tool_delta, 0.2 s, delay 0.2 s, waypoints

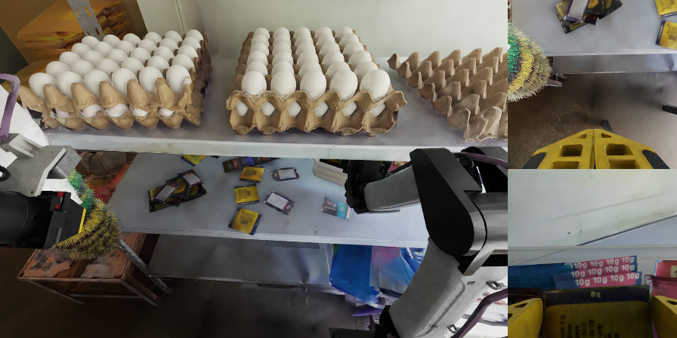R 313 491 492, 47 30 83, 87 -1 -49, 72. L -287 297 181, 3 88 47, 100 0 -7, 0. Camera 598, -3 73 68, 100 4 0

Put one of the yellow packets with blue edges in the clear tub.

R489505504498496501522 L500500501500500500500
